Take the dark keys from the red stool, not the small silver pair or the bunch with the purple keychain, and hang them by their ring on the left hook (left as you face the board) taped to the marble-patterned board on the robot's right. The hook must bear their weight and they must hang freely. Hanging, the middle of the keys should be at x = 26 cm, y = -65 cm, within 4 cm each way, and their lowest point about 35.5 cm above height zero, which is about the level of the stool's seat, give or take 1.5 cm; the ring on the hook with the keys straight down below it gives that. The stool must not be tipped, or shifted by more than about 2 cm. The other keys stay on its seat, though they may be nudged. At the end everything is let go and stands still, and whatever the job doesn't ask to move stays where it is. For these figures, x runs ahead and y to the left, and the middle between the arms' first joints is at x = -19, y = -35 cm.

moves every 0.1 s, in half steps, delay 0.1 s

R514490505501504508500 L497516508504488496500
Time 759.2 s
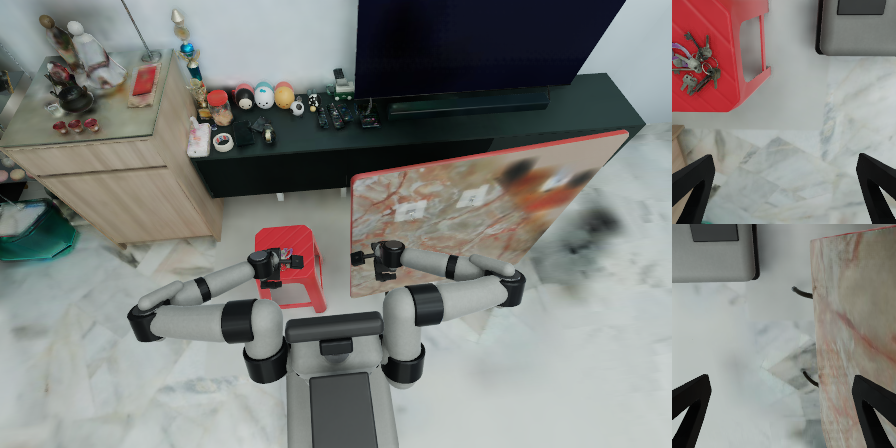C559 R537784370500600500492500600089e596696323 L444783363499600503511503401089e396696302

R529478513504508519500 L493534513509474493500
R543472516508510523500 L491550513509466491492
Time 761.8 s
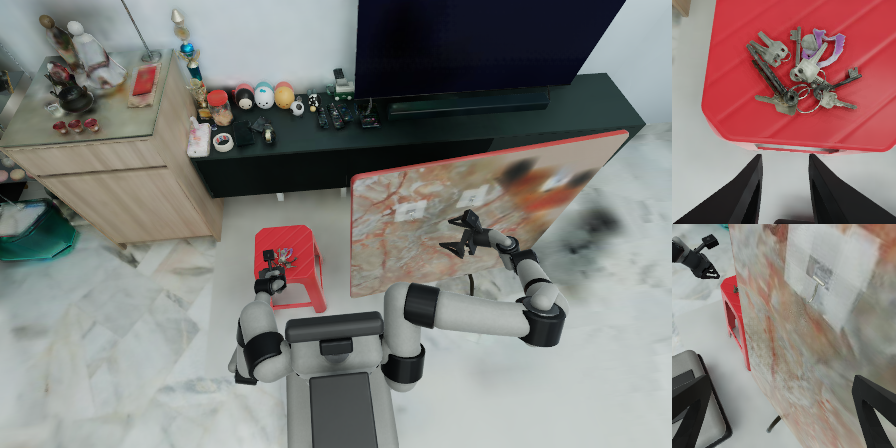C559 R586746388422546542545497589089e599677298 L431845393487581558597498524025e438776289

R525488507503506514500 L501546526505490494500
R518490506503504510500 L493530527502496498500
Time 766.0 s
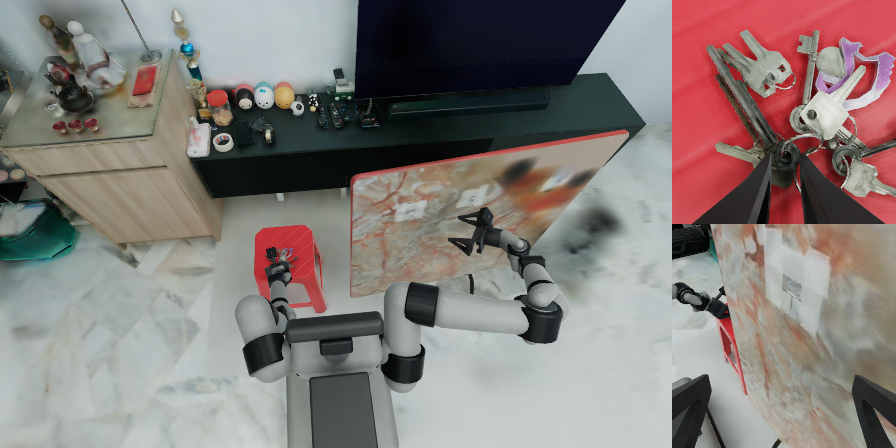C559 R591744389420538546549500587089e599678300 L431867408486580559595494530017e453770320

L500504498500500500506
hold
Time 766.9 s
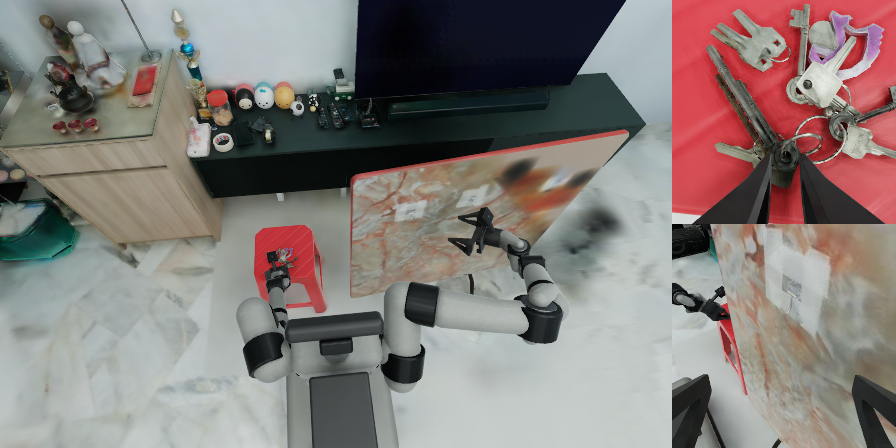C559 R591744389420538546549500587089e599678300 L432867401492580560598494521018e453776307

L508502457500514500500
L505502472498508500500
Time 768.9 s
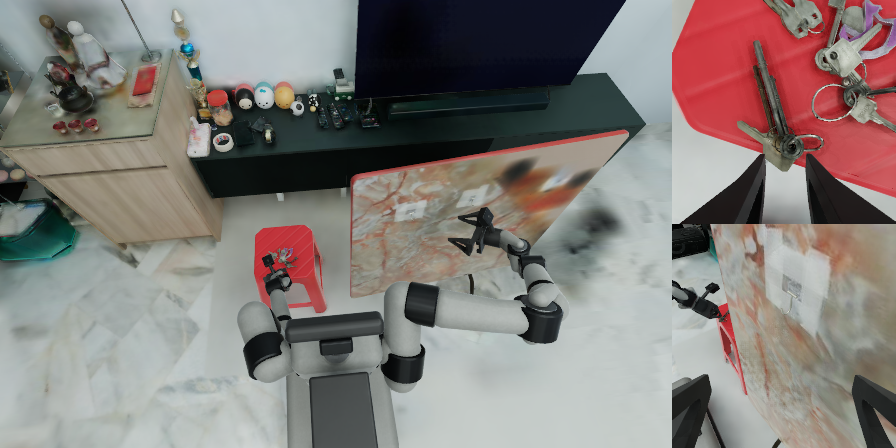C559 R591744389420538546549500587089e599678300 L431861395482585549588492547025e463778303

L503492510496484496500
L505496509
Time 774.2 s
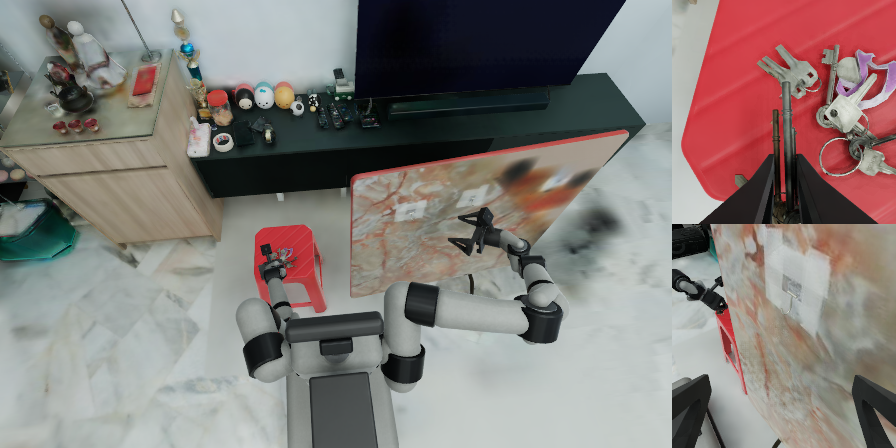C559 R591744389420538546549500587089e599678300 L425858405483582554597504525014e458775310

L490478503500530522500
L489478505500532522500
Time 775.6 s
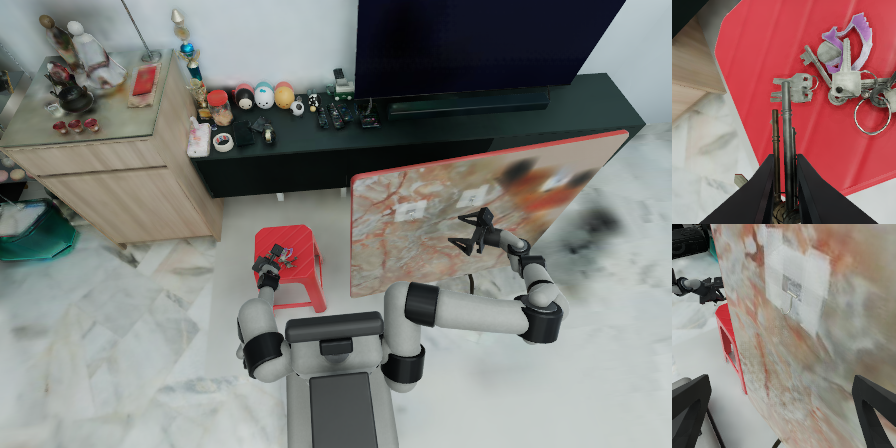C559 R591744389420538546549500587089e599678300 L422849406486577563584543467014e438775297

L501490510
L501490510
L501492508
L499492506
L499494506
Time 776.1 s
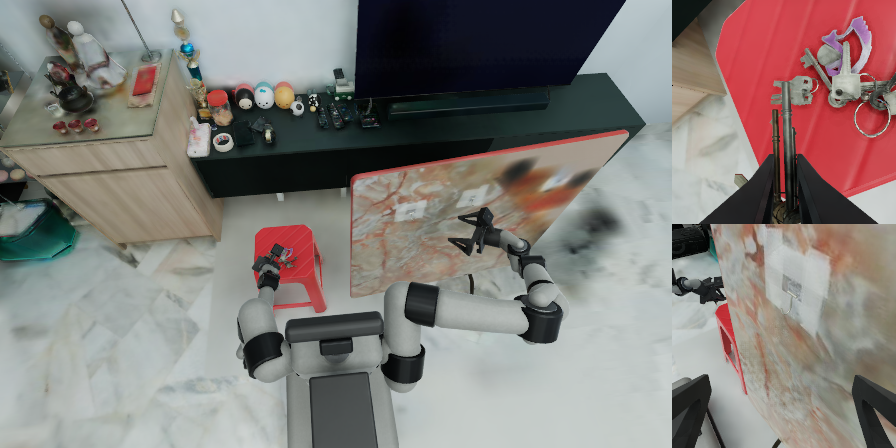C559 R591744389420538546549500587089e599678300 L422848406486576563584543467014e438775297

L500496504
hold
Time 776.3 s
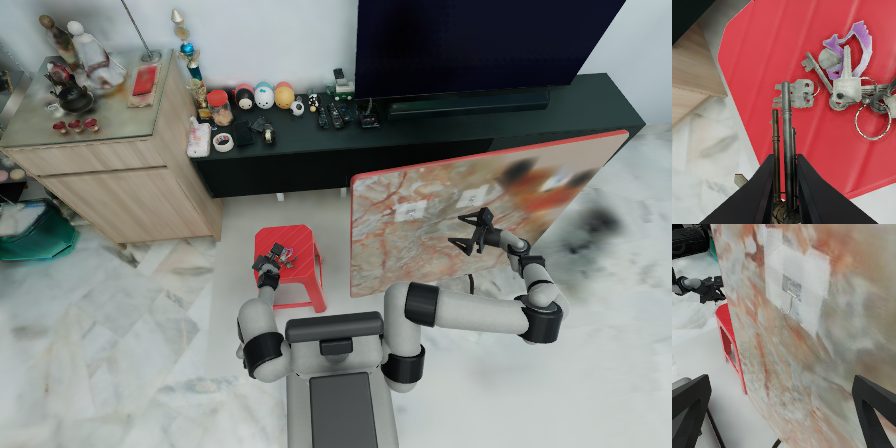C559 R591744389420538546549500587089e599678300 L422847407486576564584543467014e438775298

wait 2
L517482494499512508500
L536464486500522516500
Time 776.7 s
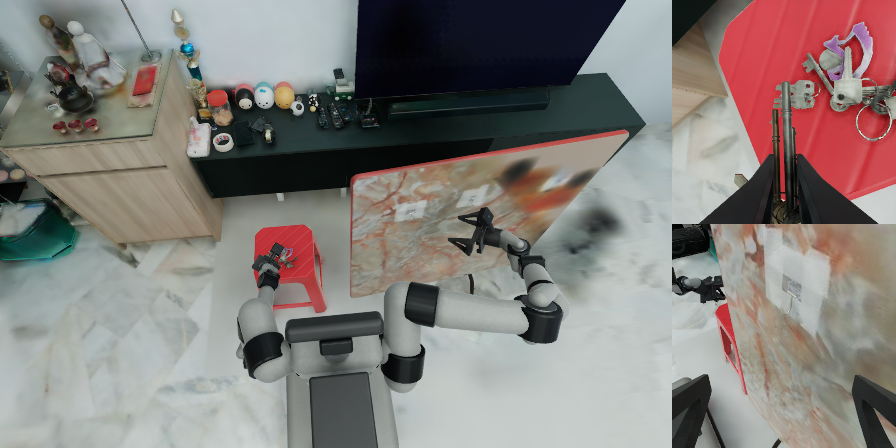C559 R591744389420538546549500587089e599678300 L424845407487575565582545464014e437775296

L547452477502528520500
L546460464500528522500
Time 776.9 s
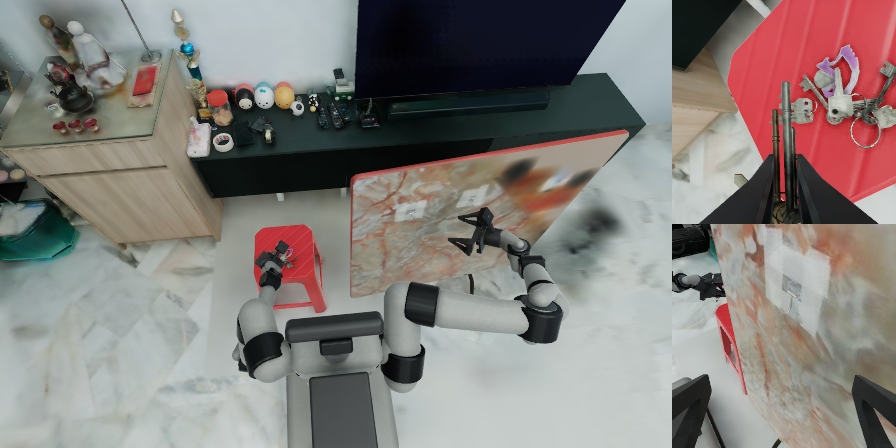C559 R591744389420538546549500587089e599678300 L429838407489572568574552457014e434774293

L546462460498530524500
L548454467500530524500
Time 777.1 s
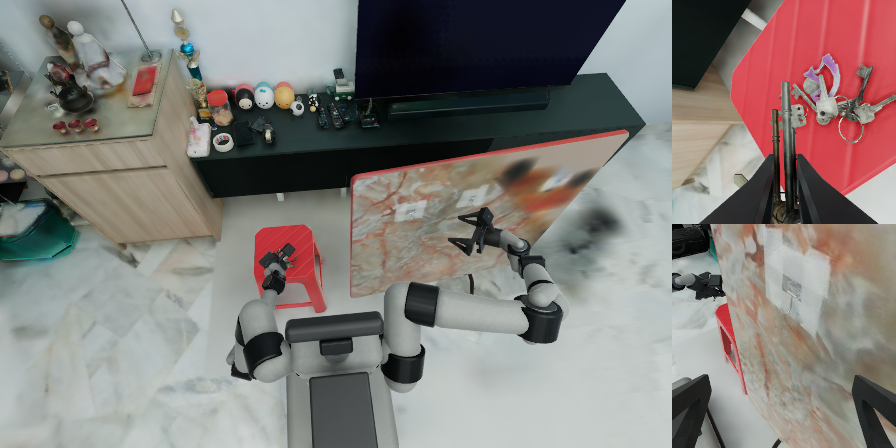C559 R591744389420538546549500587089e599678300 L435834404491571569564557449014e430773289

L545450470502530524500
L545452470500530524500
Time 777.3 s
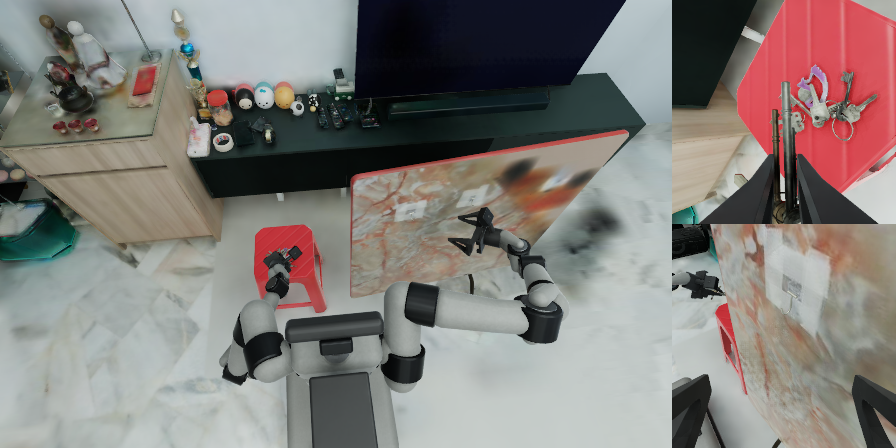C559 R591744389420538546549500587089e599678300 L441827402493569572553563444014e425770287

L545452470500530524500
L545446476502530524500
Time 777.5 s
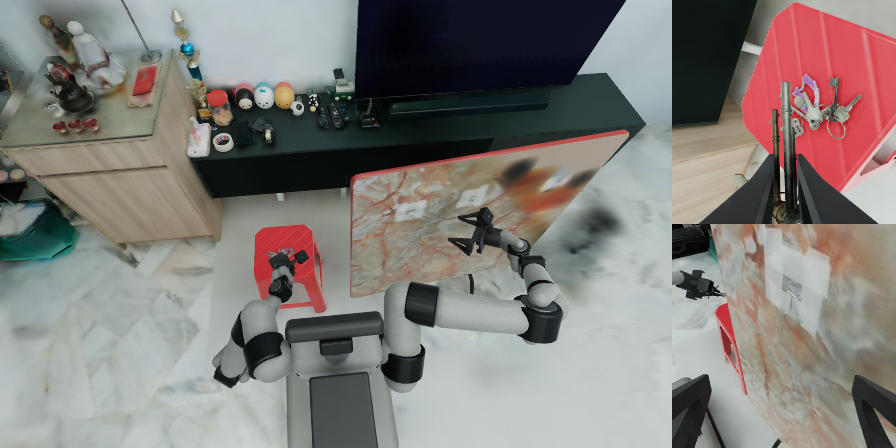C559 R591744389420538546549500587089e599678300 L447824398496570571541566437014e421767286

L540438484503530526500
L542440482504530524500e451450523
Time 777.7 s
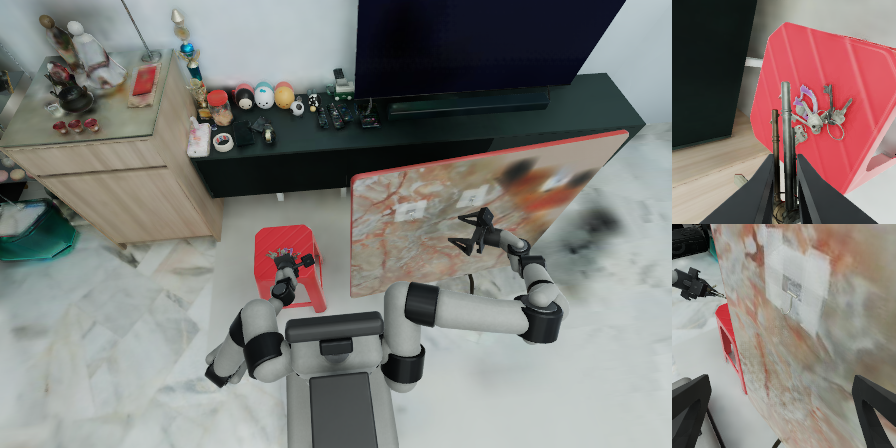C559 R591744389420538546549500587089e599678300 L453817396499569573527570434014e416763287

L542440482504530524500
L540438484506530525500
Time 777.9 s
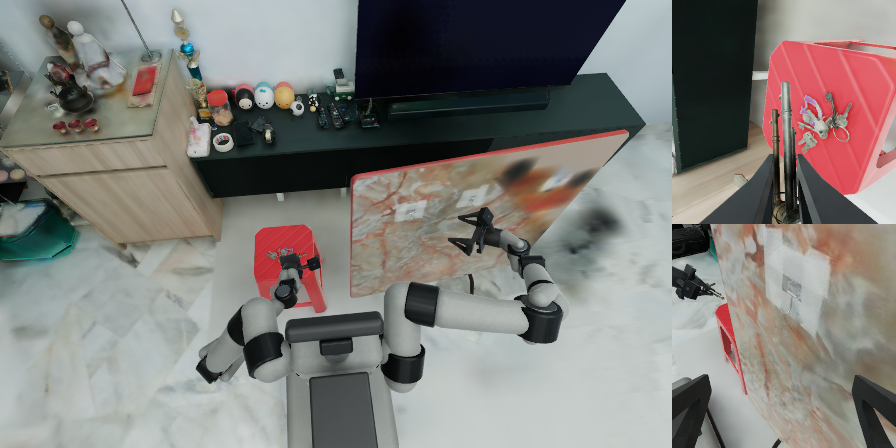C559 R591744389420538546549500587089e599678300 L459812393502569573514572432014e412758289

L542436486506530525500
L544440484506530525500
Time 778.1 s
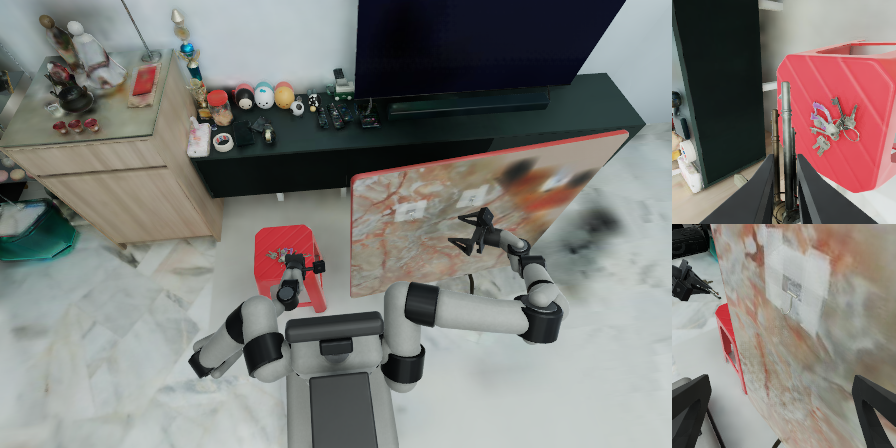C559 R591744389420538546549500587089e599678300 L464806391505568574499574432014e409754292

L544438486506528525500
L544436486506530523500e477440544
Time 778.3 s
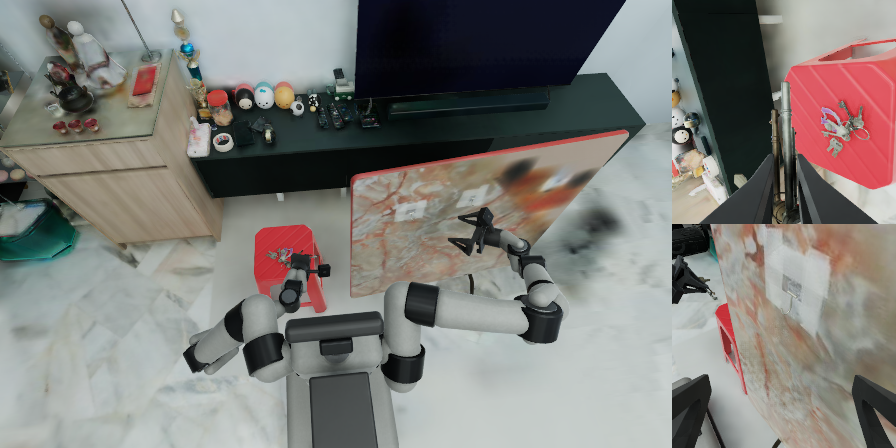C559 R591744389420538546549500587089e599678300 L469800389508567574485574434014e406749295

L548434487506530523500e479436548
L541432492508530525500
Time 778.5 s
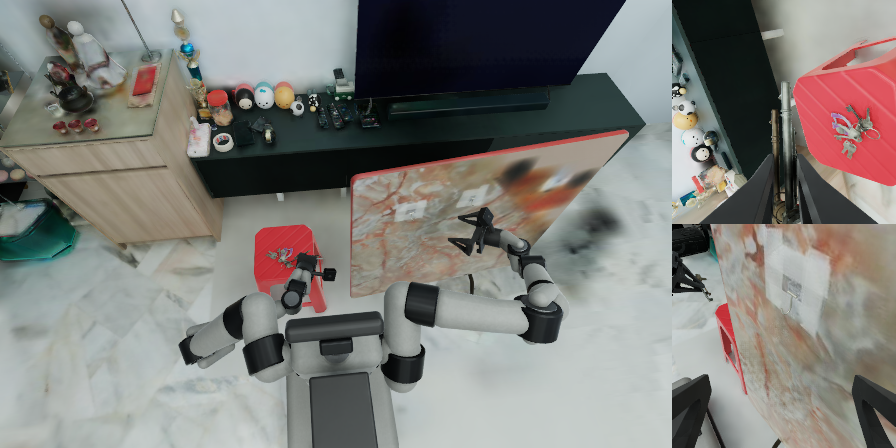C559 R591744389420538546549500587089e599678300 L475795386512568573472572437014e404744299

L545430493508530523500
L552436487506532523500
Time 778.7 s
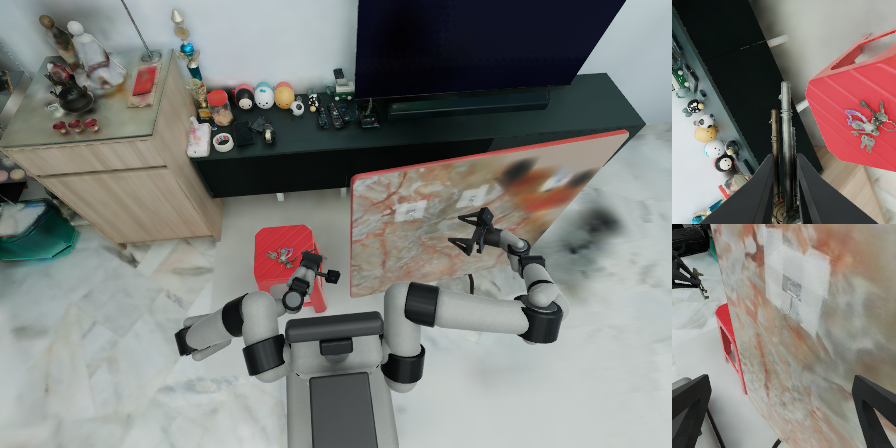C559 R591744389420538546549500587089e599678300 L480788385514567573459571442014e403739302

L554438485506530523500e498446544
L556436488506530523500e503442551
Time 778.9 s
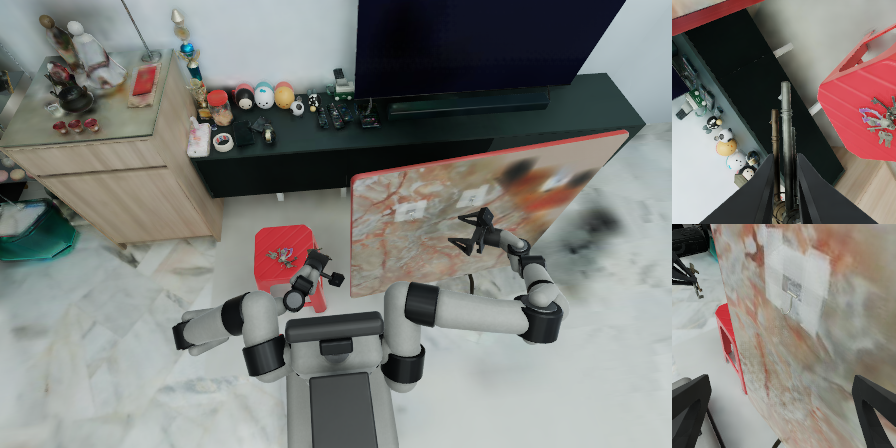C559 R591744389420538546549500587089e599678300 L485784382516569571447567448014e403734306

L561432496508532523500
L567434495510532523500
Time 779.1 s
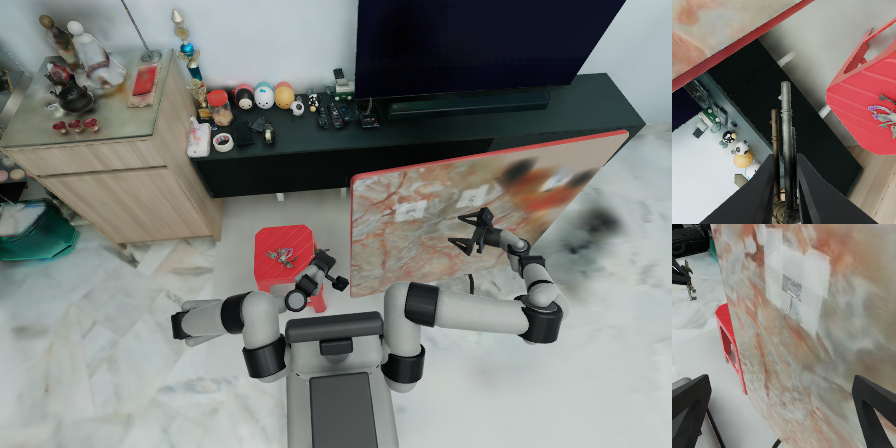C559 R591744389420538546549500587089e599678300 L491778381518569570436562455014e403729311

L578440488508532521500
L581446490508532521500e534462566
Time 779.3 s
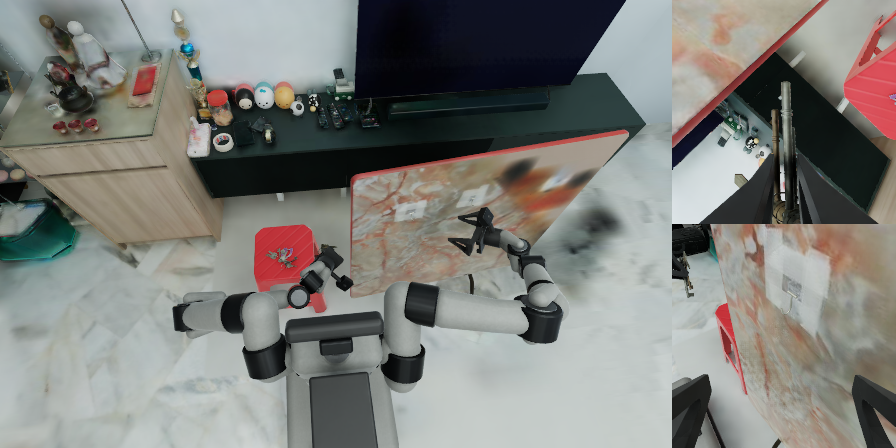C559 R591744389420538546549500587089e599678300 L498773379520569569426557464014e405726316

L579448496508528519500e539460570
L572458499508524521500
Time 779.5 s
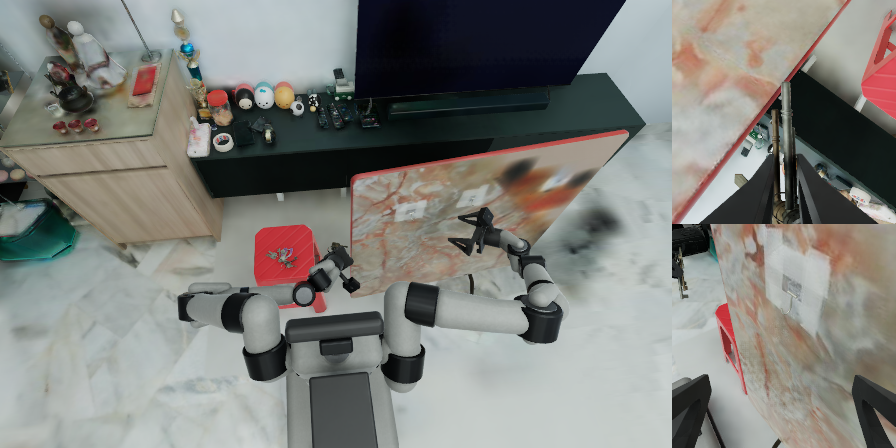C559 R591744389420538546549500587089e599678300 L506767378523569569419553474014e409723322

L560470500506520517500
L564474499507520515500
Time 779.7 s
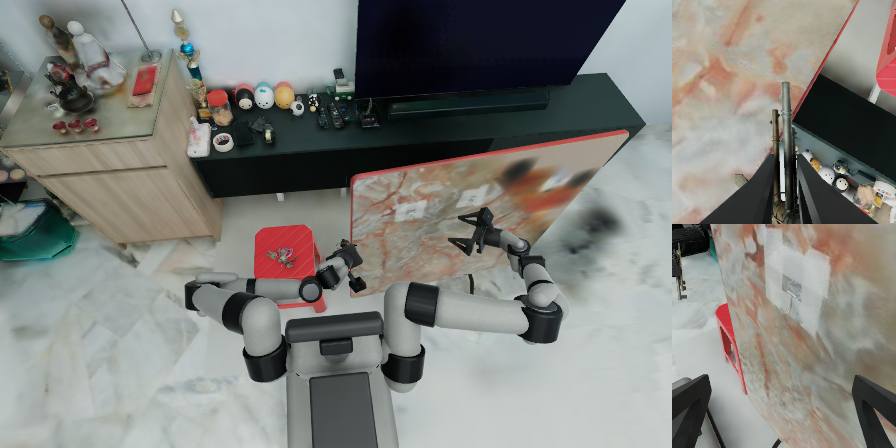C559 R591744389420538546549500587089e599678300 L513764378524569569414548482014e413721327

L566476503506518517500e553476554
L574472504509518515500e561472556
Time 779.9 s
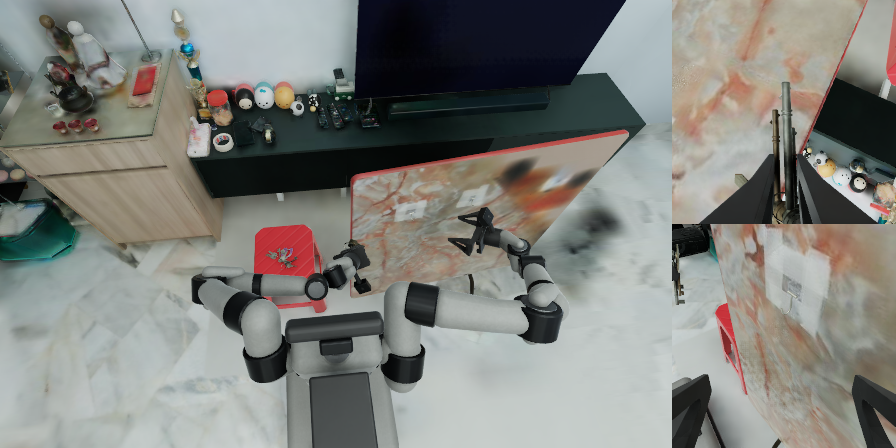C559 R591744389420538546549500587089e599678300 L519762378523570568410542488014e418719332

L578472506511518515500
L578480504507518515500
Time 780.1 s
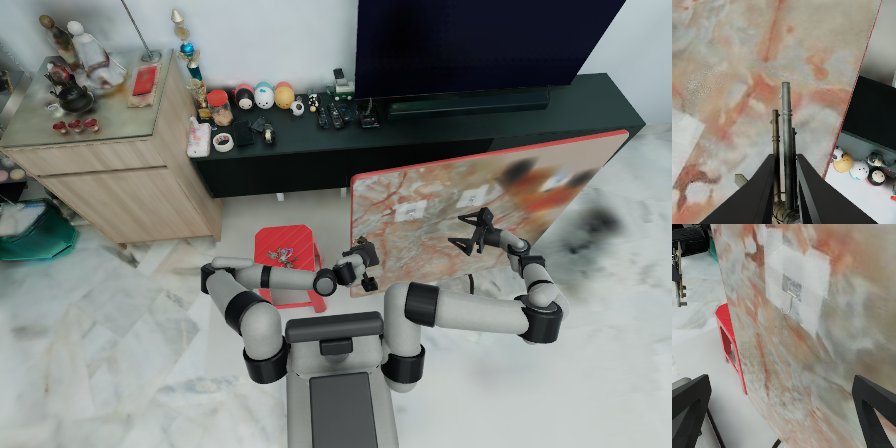C559 R591744389420538546549500587089e599678300 L524760378524568569408539493014e422717336

L576480504507518515500
L552480507507512509500
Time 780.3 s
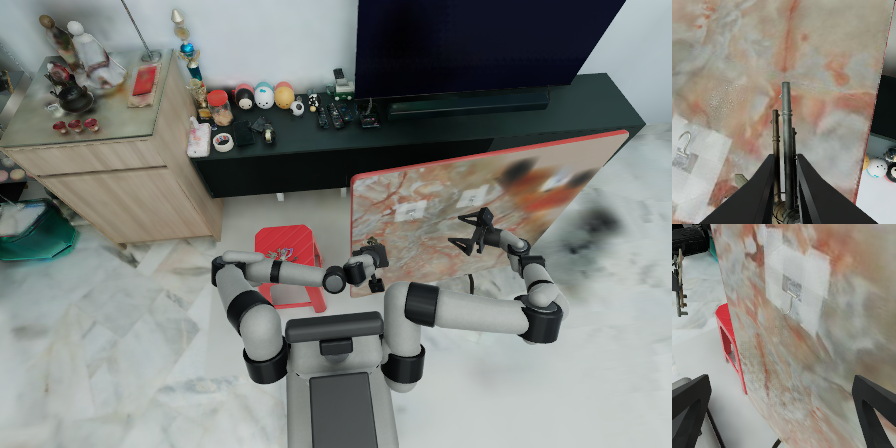C559 R591744389420538546549500587089e599678300 L533759378524569569405532502014e430716341

L554482505505512509500e550476525
L561484508507512513500e563470529
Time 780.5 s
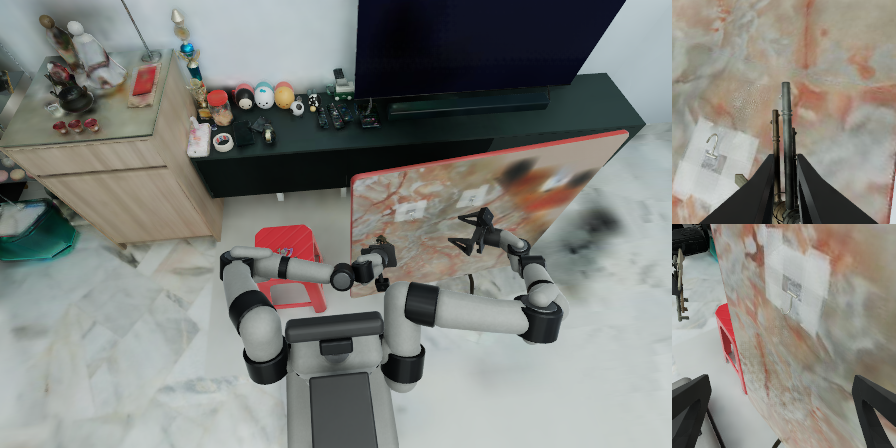C559 R591744389420538546549500587089e599678300 L537758378524569568404528506014e435714344

L577474510511516513500
L558478502507512509500
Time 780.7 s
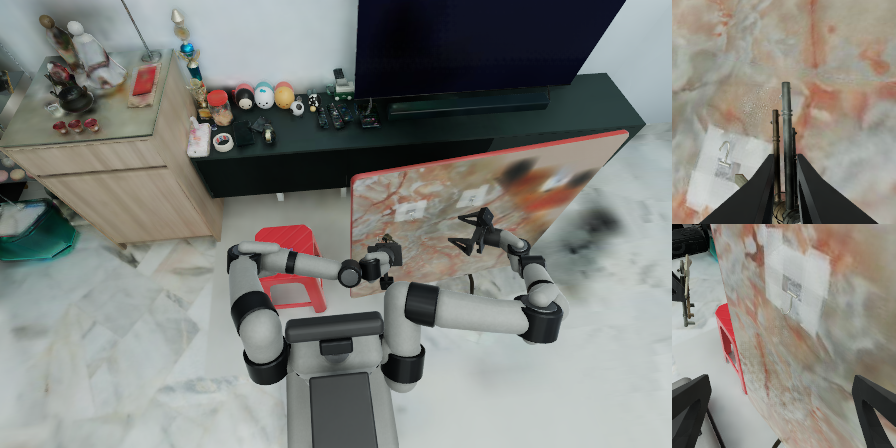C559 R591744389420538546549500587089e599678300 L545756379525568569403523513014e441712346

L554482503505510509500
L562484506505512513500
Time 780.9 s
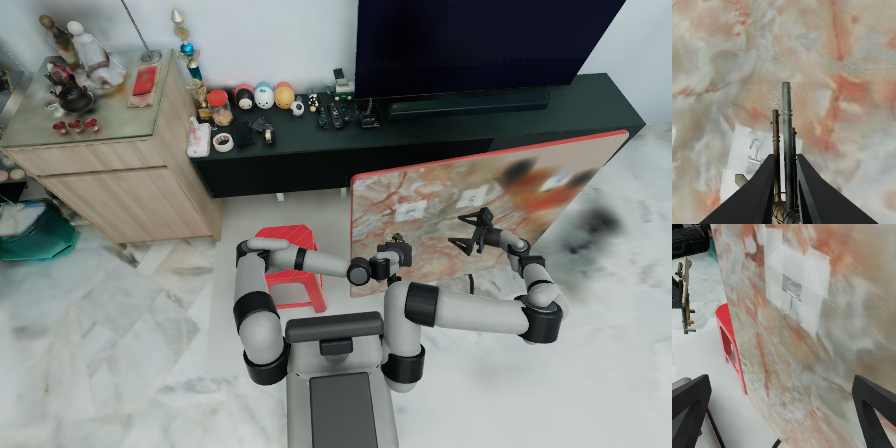C559 R591744389420538546549500587089e599678300 L549755379525568569403519516014e446710348

L576476508509516515500e577462514
L556480500505512509500e556464508
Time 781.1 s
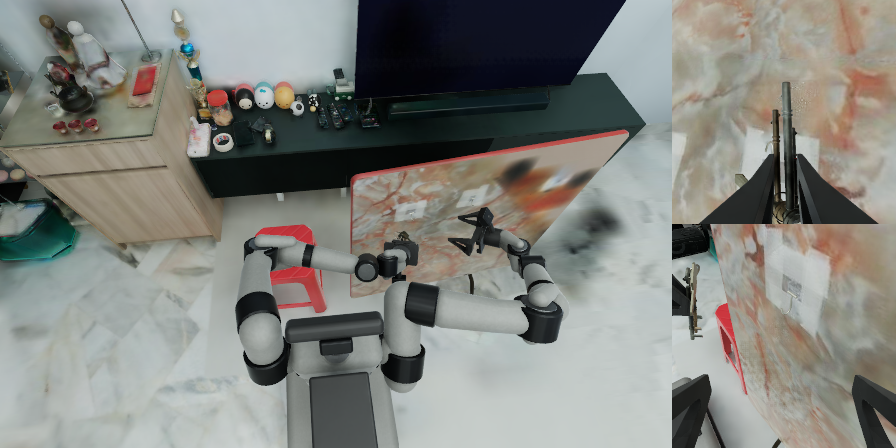C559 R591744389420538546549500587089e599678300 L556754380524568570403512521014e452708349

L554484505505510507500
L553490513505510509500
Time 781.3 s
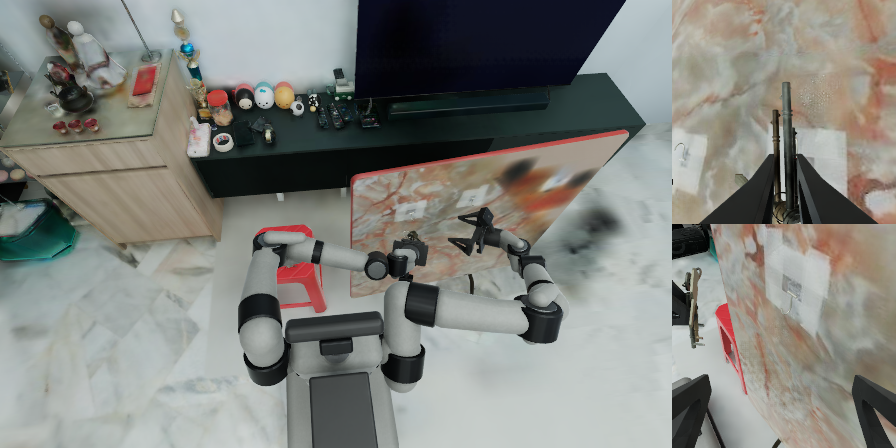C559 R591744389420538546549500587089e599678300 L560753380524567570404509525014e457705350

L555488514505512507500
L548488505504510504500
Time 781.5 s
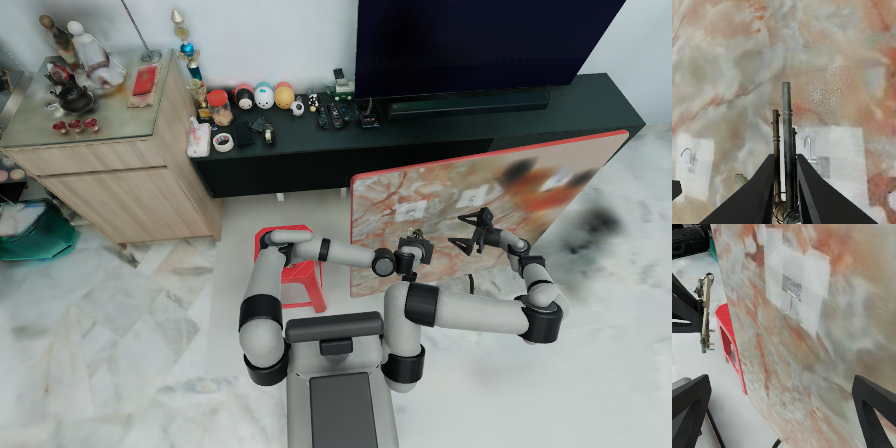C559 R591744389420538546549500587089e599678300 L565752382525566571404505529014e462704350

L528492503502506502500
L515500510
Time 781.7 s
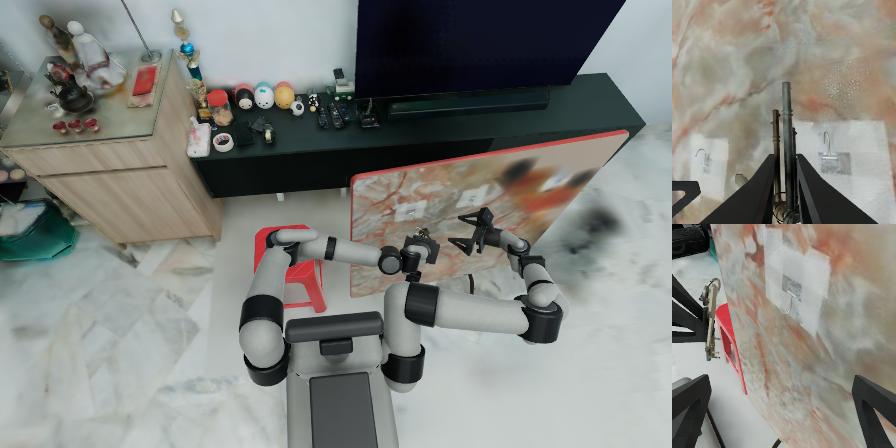C559 R591744389420538546549500587089e599678300 L568752382525566571405503531014e464703350

L508506517
L506508519
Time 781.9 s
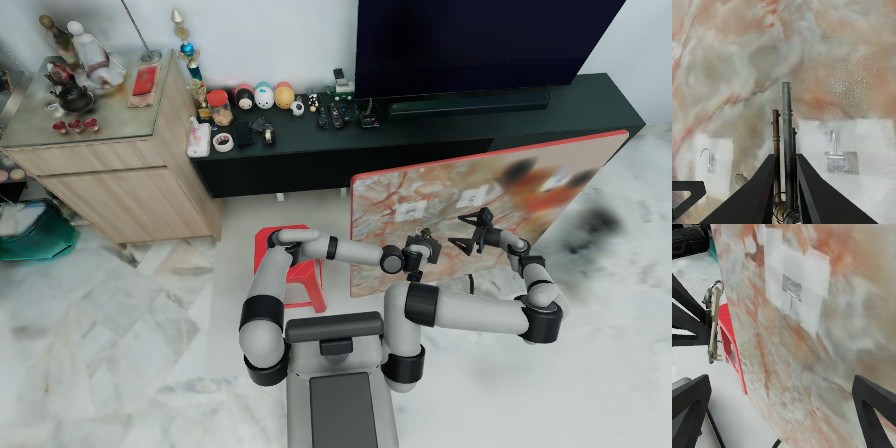C559 R591744389420538546549500587089e599678300 L568753384525566571405503531014e465703350

L507508511
L507506507
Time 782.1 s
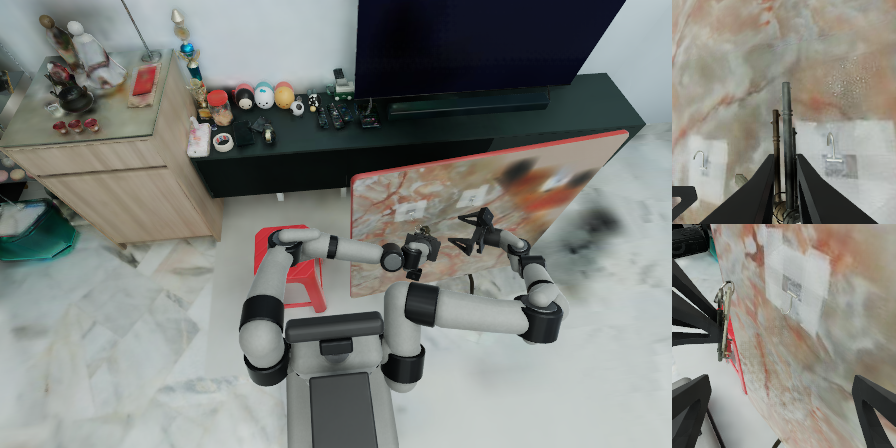C559 R591744389420538546549500587089e599678300 L568753385525566571405503531014e465703350

L507506509e508496499
L505506511e508496499
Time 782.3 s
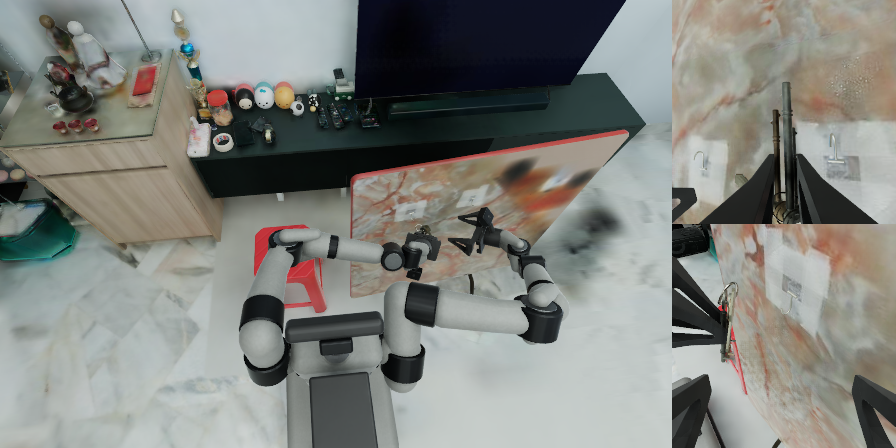C559 R591744389420538546549500587089e599678300 L569754386526566571405503532014e466703350

L505506509
L505504507
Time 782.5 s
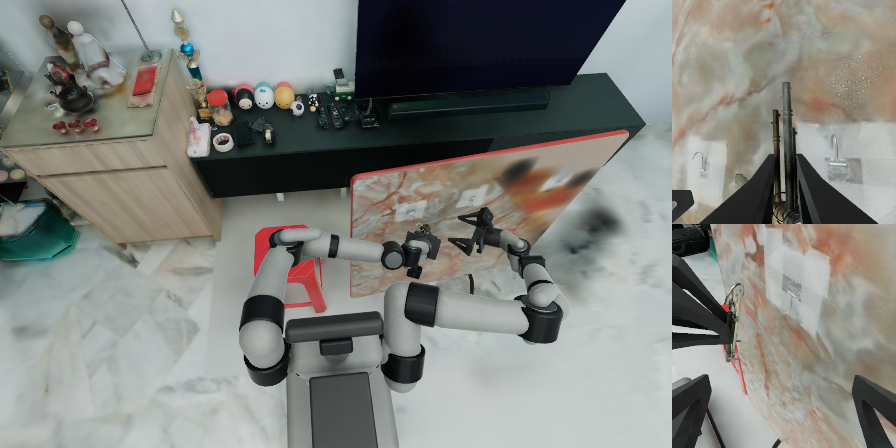C559 R591744389420538546549500587089e599678300 L569754387526566571405503532014e466703350

L504502502
L504502500
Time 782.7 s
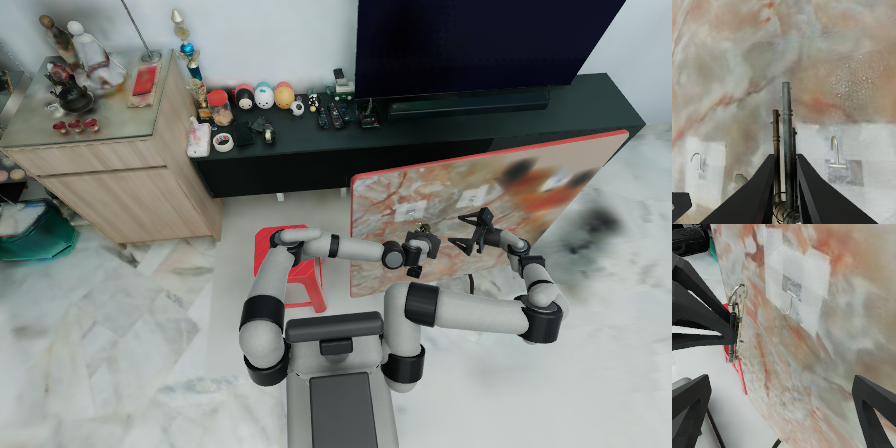C559 R591744389420538546549500587089e599678300 L569755388526566571405503531014e466703350

L504500500
hold
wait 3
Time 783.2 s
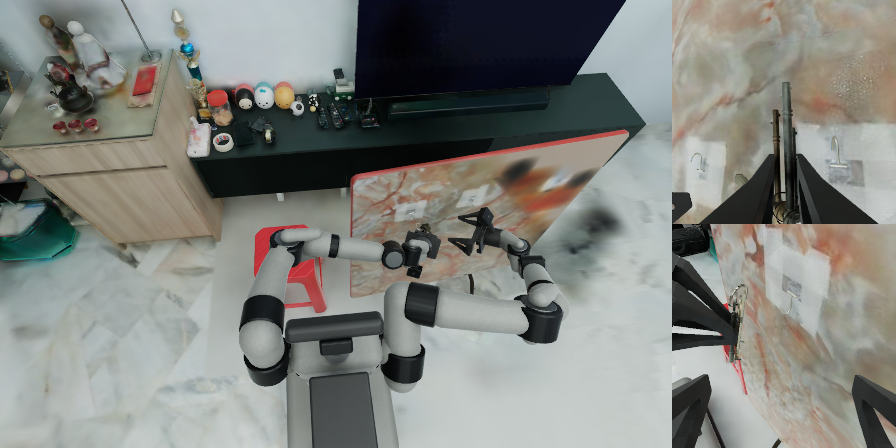C559 R591744389420538546549500587089e599678300 L569755388526566571405504532014e466703350

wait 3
L498512516
L495524532
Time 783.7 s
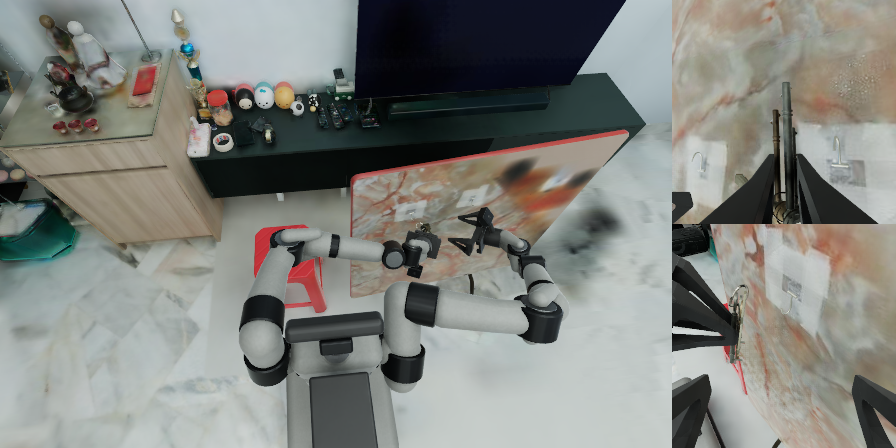C559 R591744389420538546549500587089e599678300 L570755388527566571405504532014e467703350

L490534543
L492536541498500502500
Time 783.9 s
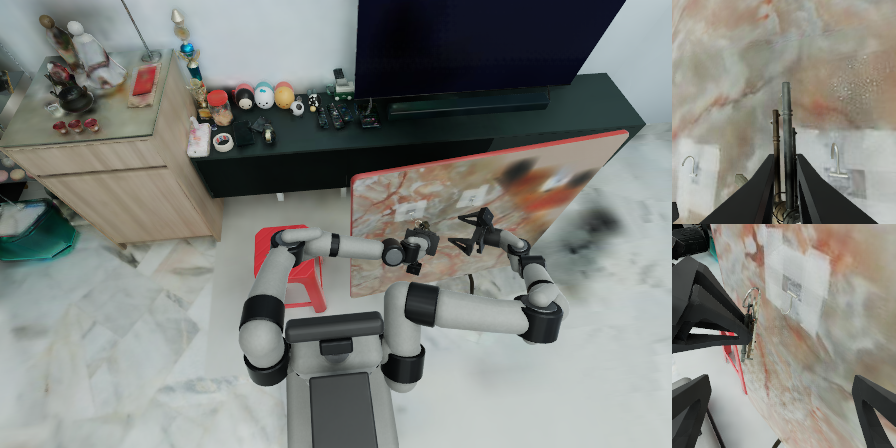C559 R591744389420538546549500587089e599678300 L569758394526566571405505531014e467704350

L496522522
L498520516
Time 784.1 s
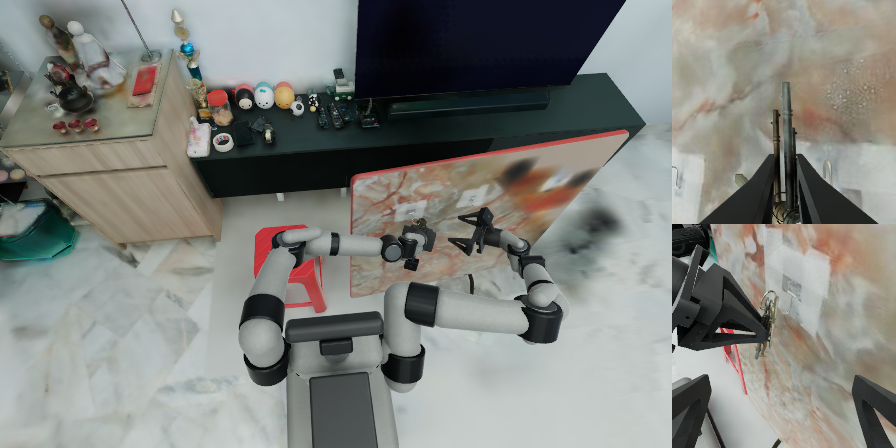C559 R591744389420538546549500587089e599678300 L568761397525567570405505530014e468705350

L500522516
L496520516
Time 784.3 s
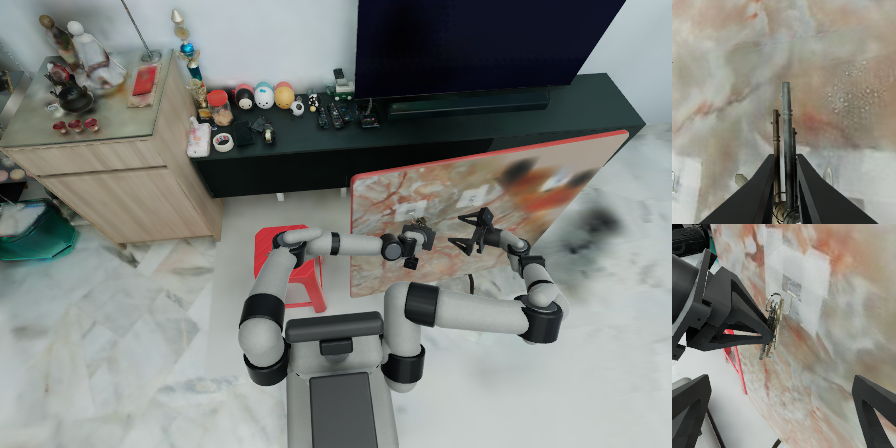C559 R591744389420538546549500587089e599678300 L568762399526566570405505531014e468706350

L495520508
L500518502
